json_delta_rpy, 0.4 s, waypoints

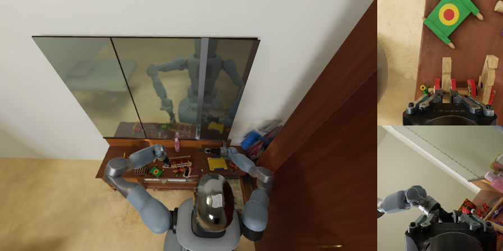R 553 28 260, 0 100 9, 58 7 -81, 28. L 479 262 93, 5 -26 -97, 98 18 0, 14. Camera -124 76 1340, 66 2 -75, 3 -100 0

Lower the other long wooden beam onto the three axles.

{"right": {"rotation": {"roll": 0.0, "pitch": -0.1, "yaw": -0.1}, "grip": 0.28}, "left": {"position": {"x": 0.3, "y": -2.3, "z": -7.0}, "rotation": {"roll": -0.4, "pitch": 0.0, "yaw": -0.5}, "grip": 0.00}}
